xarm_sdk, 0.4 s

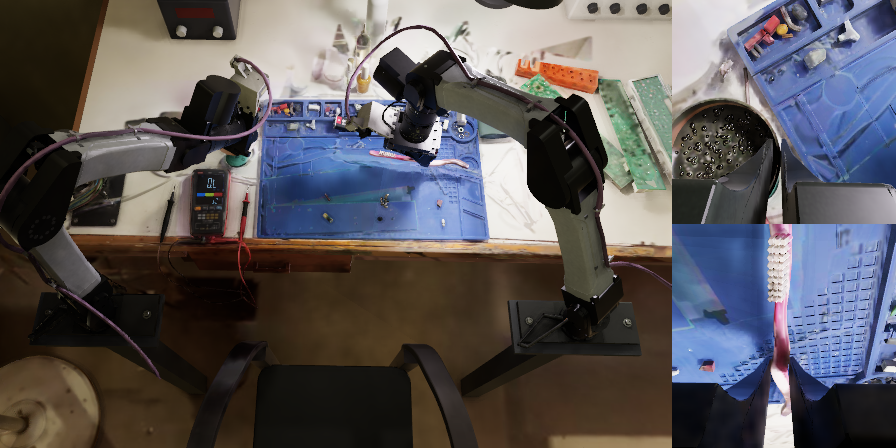R 312 -161 43, 0 8 -100, 99 -16 -2, 14. L 350 172 64, 66 -39 -64, -51 -86 0, 6. Camera -251 6 1006, 40 0 -92, 2 -100 1
right.set_servo_cartesian([312.2, -161.2, 42.7, -179.0, -4.3, 80.5])
right.set_gripper_position(133)
left.set_servo_cartesian([349.6, 172.3, 64.4, -179.9, -50.2, -30.6])
left.set_gripper_position(61)

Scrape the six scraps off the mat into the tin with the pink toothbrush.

right.set_servo_cartesian([309.7, -181.7, 52.6, -179.6, -5.8, 83.3])
right.set_gripper_position(0)
left.set_servo_cartesian([324.7, 130.2, 106.7, -179.5, -57.1, -30.6])
left.set_gripper_position(0)
